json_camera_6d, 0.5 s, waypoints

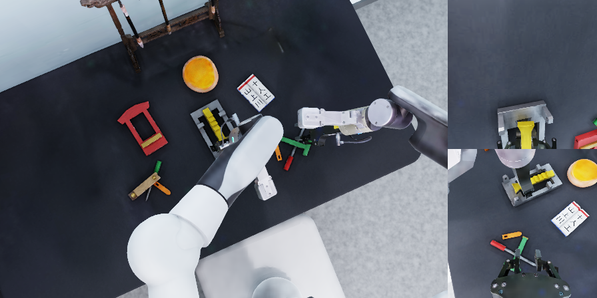R 198 -45 1186, -62 11 78, -2 -99 12, 27. L 2 -19 1253, -27 5 96, -86 44 -27, 18. Camera 1274, 0 -12 -99
{"right": {"position": [0.198, -0.045, 1.186], "rotation": [-0.784, -0.058, -0.618, -0.020, -0.993, 0.119], "gripper": 0.027}, "left": {"position": [0.002, -0.019, 1.253], "rotation": [0.435, 0.897, 0.079, -0.858, 0.440, -0.266], "gripper": 0.018}}

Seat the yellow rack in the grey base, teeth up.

{"right": {"position": [0.198, -0.045, 1.186], "rotation": [-0.784, -0.058, -0.618, -0.020, -0.993, 0.118], "gripper": 0.028}, "left": {"position": [0.003, -0.021, 1.261], "rotation": [0.429, 0.894, 0.133, -0.853, 0.449, -0.268], "gripper": 0.000}}
